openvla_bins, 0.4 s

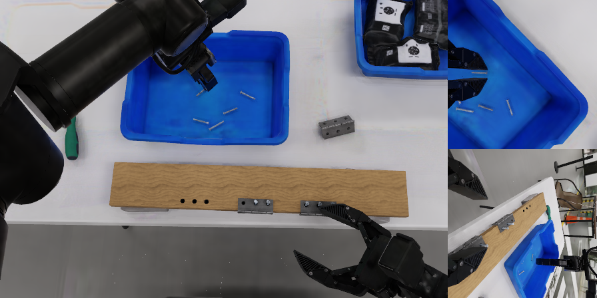R 142 138 742, -70 -29 65, 54 -81 22, 80. L -38 -139 892, 16 19 97, 66 71 -25, 14. Camera 854, -5 -30 -95

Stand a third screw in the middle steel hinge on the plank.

128 128 128 128 128 128 195 128 128 135 128 128 128 34
